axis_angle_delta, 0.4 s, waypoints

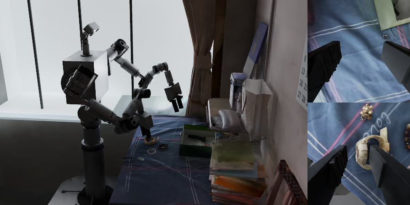R 277 24 49, 17 17 -97, 68 -73 -1, 35. L 465 250 143, 32 -13 -94, -35 -94 1, 64. Camera 512 -1773 921, -10 93 -34, 99 11 0

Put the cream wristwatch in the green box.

right position: -0.1 -0.2 -2.1; rotation: -0.82 0.21 -0.53 0.4; gripper: 3.1
left position: 0.0 0.0 0.0
